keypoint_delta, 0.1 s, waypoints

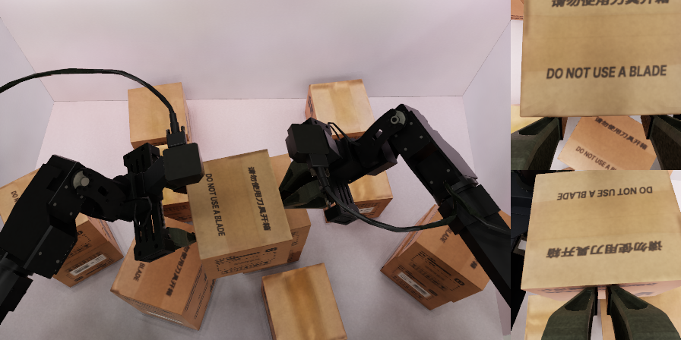R 40 602 251, -68 71 -17, -20 4 98, 6. L -100 602 224, 49 86 11, 23 -1 -97, 69. Camera 985, 0 90 44, 100 0 0

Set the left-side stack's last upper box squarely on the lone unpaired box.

R553505414501499499502499490 L567501412506495496511497497
